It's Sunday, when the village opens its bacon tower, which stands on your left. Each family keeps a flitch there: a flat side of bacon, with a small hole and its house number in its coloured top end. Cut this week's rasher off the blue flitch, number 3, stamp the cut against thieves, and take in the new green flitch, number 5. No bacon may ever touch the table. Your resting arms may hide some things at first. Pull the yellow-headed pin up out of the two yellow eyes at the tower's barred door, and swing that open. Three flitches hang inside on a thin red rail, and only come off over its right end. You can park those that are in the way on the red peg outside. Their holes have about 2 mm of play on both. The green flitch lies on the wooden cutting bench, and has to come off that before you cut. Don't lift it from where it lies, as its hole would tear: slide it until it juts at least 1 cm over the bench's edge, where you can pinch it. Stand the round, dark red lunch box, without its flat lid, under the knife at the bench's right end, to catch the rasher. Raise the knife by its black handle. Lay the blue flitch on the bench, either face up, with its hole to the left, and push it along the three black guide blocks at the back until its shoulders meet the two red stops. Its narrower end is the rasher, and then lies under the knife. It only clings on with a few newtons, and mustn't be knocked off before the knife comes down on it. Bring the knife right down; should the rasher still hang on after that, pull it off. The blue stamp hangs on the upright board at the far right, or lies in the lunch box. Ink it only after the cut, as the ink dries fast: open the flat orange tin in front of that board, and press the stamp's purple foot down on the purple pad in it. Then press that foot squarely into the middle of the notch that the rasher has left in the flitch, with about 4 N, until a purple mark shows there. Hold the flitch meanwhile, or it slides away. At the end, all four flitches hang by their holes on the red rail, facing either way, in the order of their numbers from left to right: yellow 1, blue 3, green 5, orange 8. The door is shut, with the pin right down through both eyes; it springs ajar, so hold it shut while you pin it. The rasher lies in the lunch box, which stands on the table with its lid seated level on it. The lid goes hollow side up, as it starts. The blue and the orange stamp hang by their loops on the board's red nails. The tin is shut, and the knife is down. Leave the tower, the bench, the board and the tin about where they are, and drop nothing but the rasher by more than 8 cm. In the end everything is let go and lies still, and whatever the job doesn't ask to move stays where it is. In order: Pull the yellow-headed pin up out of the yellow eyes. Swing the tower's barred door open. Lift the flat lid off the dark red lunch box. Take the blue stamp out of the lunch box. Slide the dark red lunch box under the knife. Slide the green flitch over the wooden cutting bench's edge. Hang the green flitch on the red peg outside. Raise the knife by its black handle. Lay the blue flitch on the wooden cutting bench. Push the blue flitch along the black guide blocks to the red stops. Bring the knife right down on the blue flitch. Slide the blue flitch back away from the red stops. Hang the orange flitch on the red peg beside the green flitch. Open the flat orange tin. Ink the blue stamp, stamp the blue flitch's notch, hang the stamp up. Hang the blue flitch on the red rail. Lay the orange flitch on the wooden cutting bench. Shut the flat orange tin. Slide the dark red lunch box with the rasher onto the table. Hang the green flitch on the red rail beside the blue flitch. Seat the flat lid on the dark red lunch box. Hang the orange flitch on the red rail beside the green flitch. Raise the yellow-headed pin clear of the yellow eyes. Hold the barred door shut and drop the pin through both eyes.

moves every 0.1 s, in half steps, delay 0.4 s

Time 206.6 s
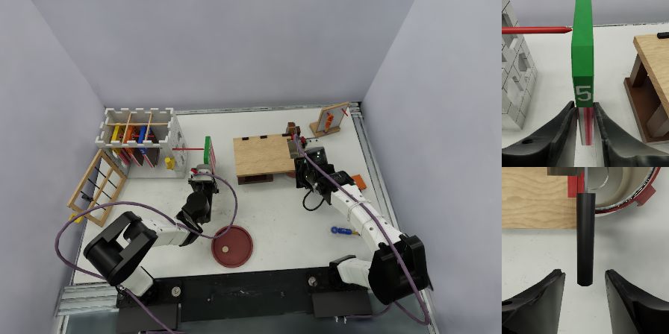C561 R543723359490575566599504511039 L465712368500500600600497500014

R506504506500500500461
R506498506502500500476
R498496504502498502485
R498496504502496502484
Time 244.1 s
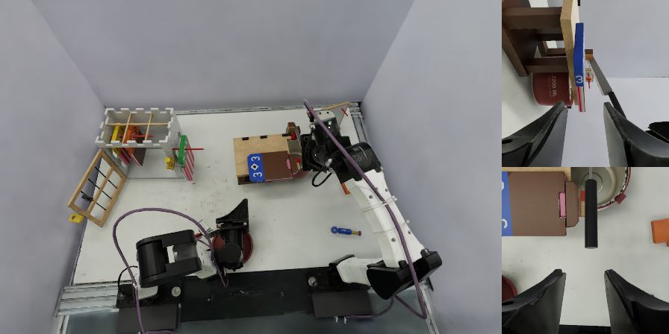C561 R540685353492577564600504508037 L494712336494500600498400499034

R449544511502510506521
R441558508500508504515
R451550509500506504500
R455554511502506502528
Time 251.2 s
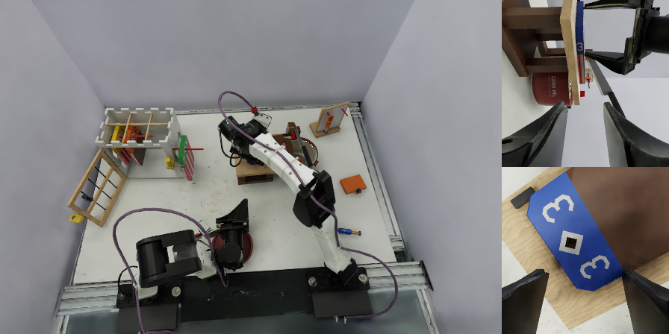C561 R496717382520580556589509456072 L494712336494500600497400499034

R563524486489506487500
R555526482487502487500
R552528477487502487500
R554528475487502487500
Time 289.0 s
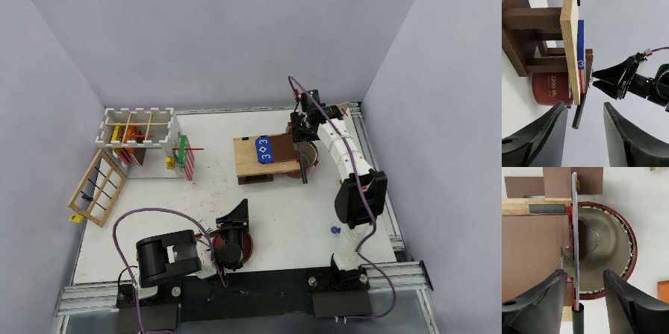C561 R542713392492585552599503510035 L494712336494500600497400499034

R500506506502500500500
R499508514504500502500
R497520514
R497528514
R497526508
R496522504500502500500
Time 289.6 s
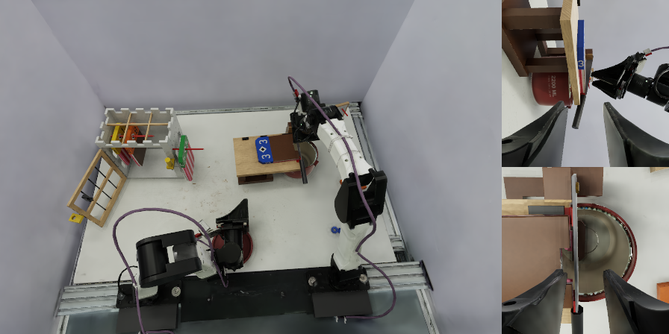C561 R542714393492585552599503510035 L494712336494500600497400499034

R494514498
R492512495498502500500
R491514491
R492506494
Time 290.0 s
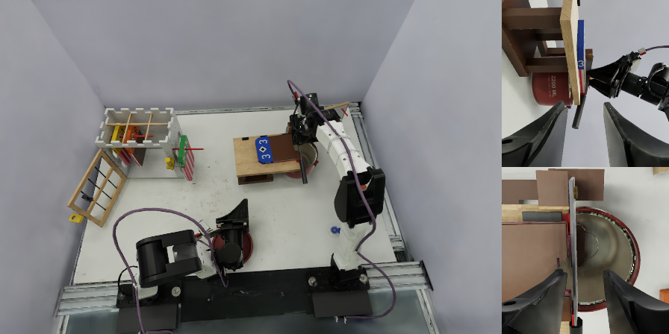C561 R542718394492585552599503510035 L494712336494500600497400499034

R488504493
R482498495
R480494497502500500500
R480494497
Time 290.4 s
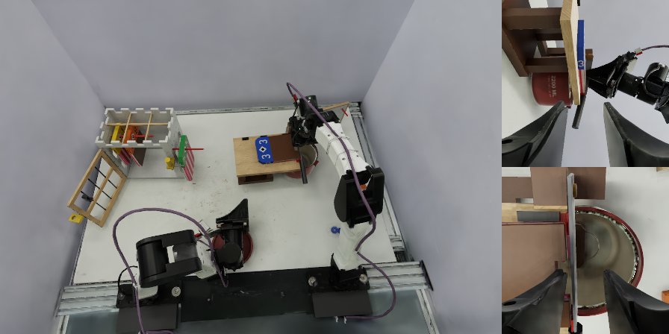C561 R542721393493586551599503510035 L494712336494500600497400499034

R482494499
R486494499
R486494499
R486494499
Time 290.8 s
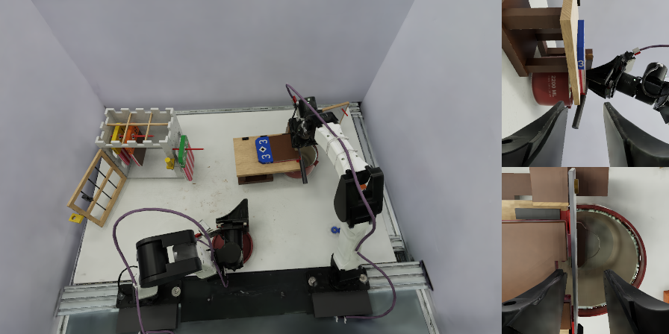C561 R542721393492586551599502511035 L494712336494500600497400499034

R486494499
R486494499
R488494499
R492494499
R496494500
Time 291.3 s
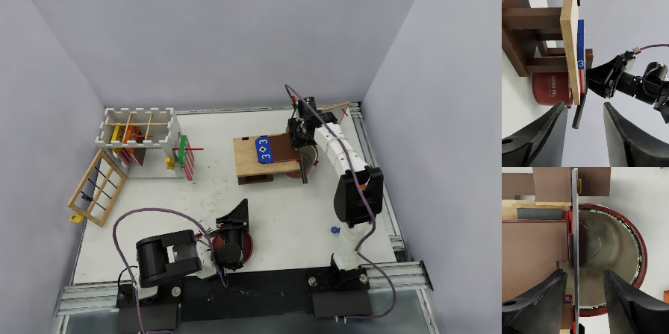C561 R542721393493586551599502511035 L494712336494500600497400499034

R498494502
R500494502
R500494502
R500496502
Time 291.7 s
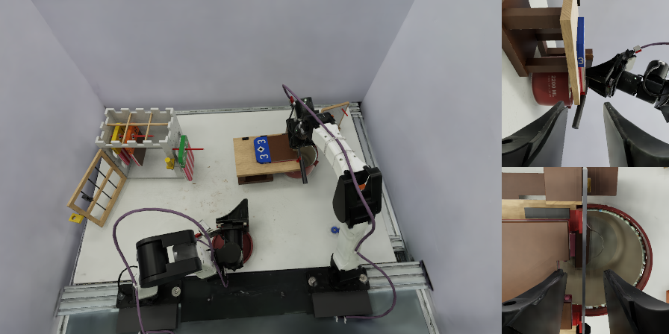C561 R540721392493586551599502510035 L494712336494500600497400499034

R500494502
R500494502
R500496502
R500494502
R500496500
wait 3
R505496490496500500500
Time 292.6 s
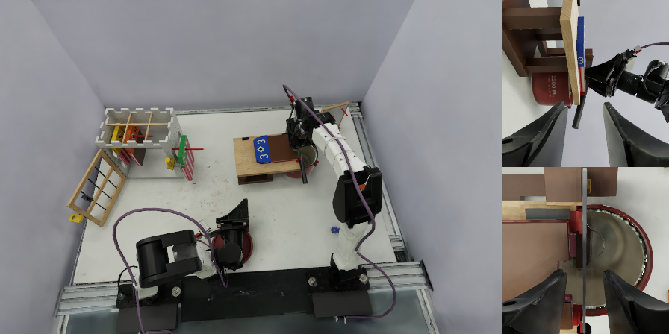C561 R540721393493585551599502510035 L494712336494500600497400499034

R507492482492500497500
R510472477488500497500
R512456471486500497500
R499442492494504498510
R488444507502508498510
R463468522506508498521
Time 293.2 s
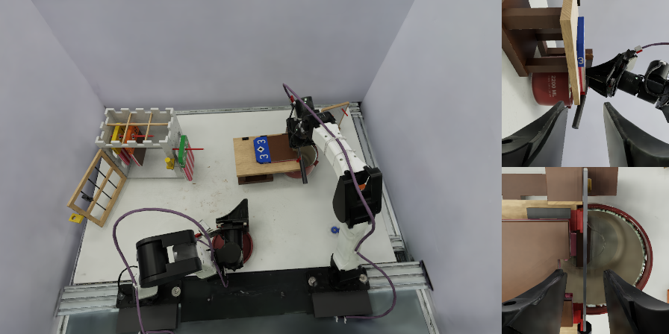C561 R540719392493586550599502510035 L494712336494500600497400499034

R444494526506508498515
R442512528504508496511
R440526526502508496515
R446528525504510494515
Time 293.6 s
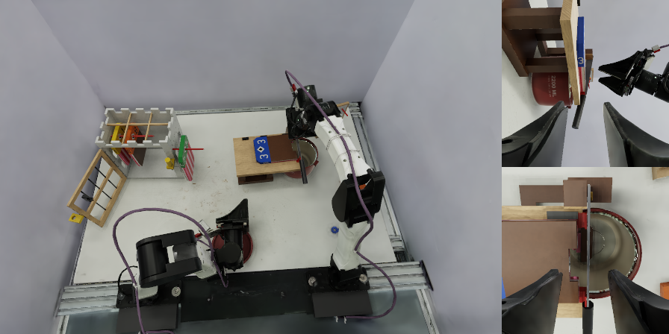C561 R537706395491582556599504509049 L494712336494500600497400499034

R455526521504510494510
R461520520504508494500
R477514521504508496500
R485512519504506496500
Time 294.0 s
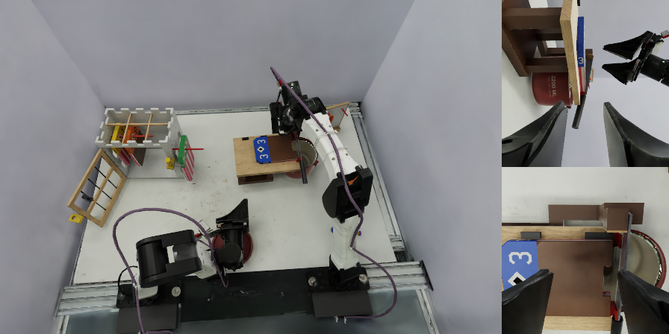C561 R525706399490580559599505510073 L494712336494500600497400499034

R491514513502506496500
R489516513502504494500
R487518511
R487518511502502494500
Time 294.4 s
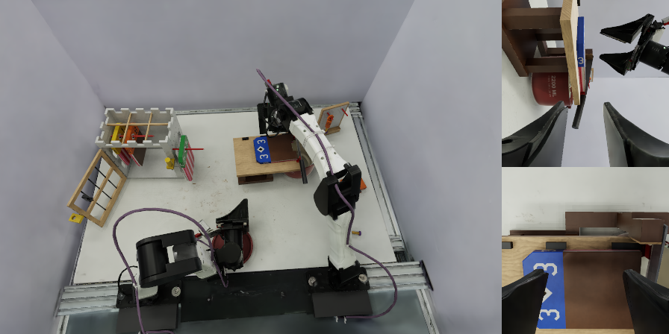C561 R517708401490579560599505510073 L494712336494500600497400499034

R489518509500500496500
R491516511
R493514514
R495514510
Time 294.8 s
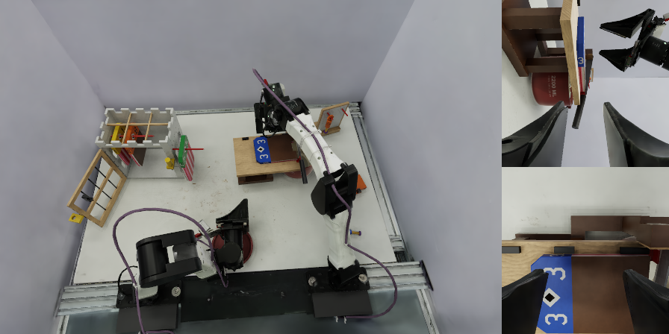C561 R514709401490579560599505511073 L494712336494500600497400499034

R500516506
R504514504
R506514504500504494500
R508514505500504494500
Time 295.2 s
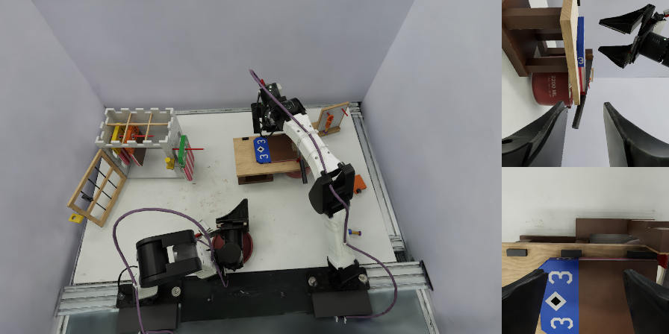C561 R512709402489578561599505512073 L494712336494500600497400499034

R508516505500504494500
R508516505
R506516504
R504516502
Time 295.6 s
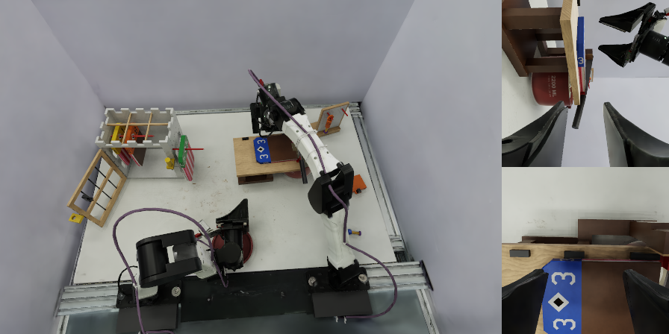C561 R512709402489578561599505512073 L494712336494500600497400499034

R502514500
R500510498
hold
hold
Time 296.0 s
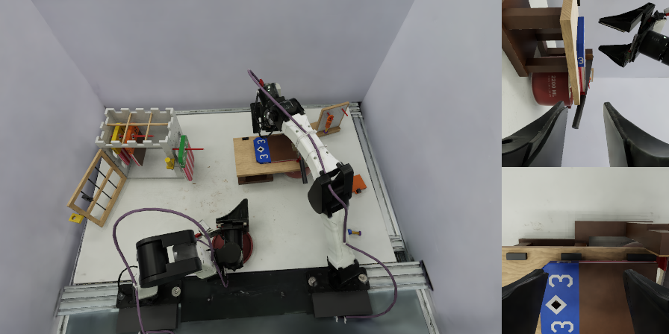C561 R513709403491578562599503510073 L494712336494500600497400499034

hold
hold
hold
R498502506
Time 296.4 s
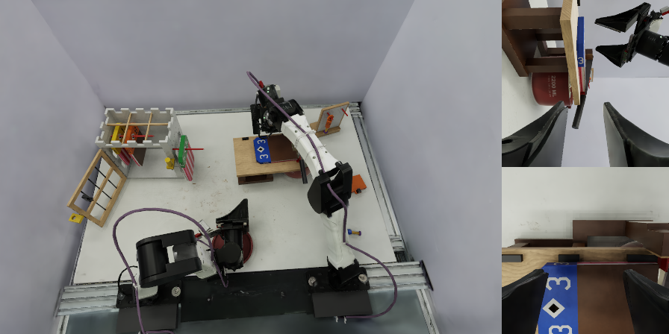C561 R513711403492578561599502510073 L494712336494500600497400499034

R493508514502498502500
R490522523
R488530533
R492534530504498504500
R494530526504498504500
R497514512506500504500
R500504500508500505500
R501498478506500504500
